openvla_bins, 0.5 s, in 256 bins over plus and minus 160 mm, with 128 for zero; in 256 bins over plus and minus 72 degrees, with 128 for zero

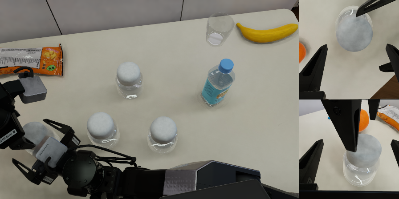R -249 92 560, -87 -40 30, 49 -79 37, 98. L -272 63 556, 12 36 92, 58 73 -36, 85. Camera 664, 0 -45 -89

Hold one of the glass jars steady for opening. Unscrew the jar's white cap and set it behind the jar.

118 144 178 128 123 127 244 129 141 158 125 125 130 210
